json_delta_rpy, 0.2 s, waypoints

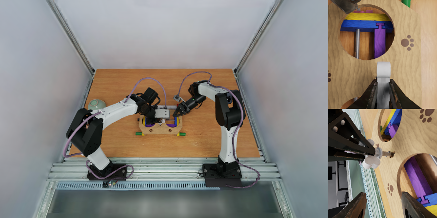R 290 -64 111, -42 79 -45, 42 -27 -87, 39. L 259 26 101, -1 -49 -87, -100 1 1, 12. Camera -107 4 858, 51 0 -86, 0 -100 0

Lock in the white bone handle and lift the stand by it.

{"right": {"position": {"x": 0.1, "y": -0.1, "z": -0.4}, "rotation": {"roll": 0.4, "pitch": 0.2, "yaw": 0.4}, "grip": 0.41}, "left": {"position": {"x": 1.2, "y": -2.2, "z": -5.1}, "rotation": {"roll": -0.2, "pitch": -0.9, "yaw": -0.2}, "grip": 0.00}}
